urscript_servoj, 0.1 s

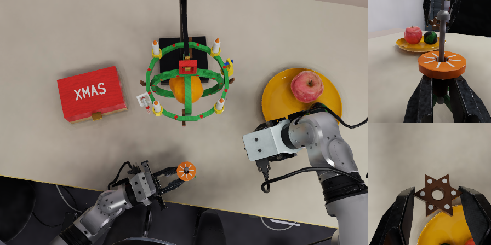R joints -90 -70 82 13 26 -8 73, 294 -150 104, -5 36 -93, 88 45 13, 45. L joints 6 30 -30 -13 -18 -19 -25, 209 -5 70, 55 -83 8, -84 -55 1, 14. Camera 136 -17 828, 23 5 -97, 19 -98 0
servoj([-1.5666, -1.2254, 1.4384, 0.2306, 0.4542, -0.1450, 1.2803]) # right
rq_move(115) # right
servoj([0.0971, 0.5183, -0.5152, -0.2251, -0.3066, -0.3369, -0.4319]) # left
rq_move(212) # left

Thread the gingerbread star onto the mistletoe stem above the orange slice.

servoj([-1.5841, -1.2334, 1.4034, 0.1641, 0.5835, -0.0693, 1.3015]) # right
rq_move(254) # right
rq_move(255) # left
